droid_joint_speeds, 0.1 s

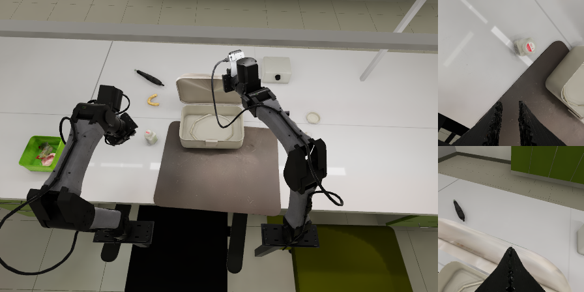R joints 26 110 101 -13 3 1, 535 -63 298, 85 34 -39, 38 -93 0, 0. L joints -4 80 80 -71 0 -47, 299 287 215, 32 -3 -95, 63 -74 24, 19. Camera -145 -26 971, 47 -1 -88, 2 -100 2

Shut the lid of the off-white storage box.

[-0.05, 0.18, 0.08, 0.08, -0.05, -0.02, 1.00, 0.00, 0.00, 0.00, 0.00, 0.00, 0.00, 0.79]
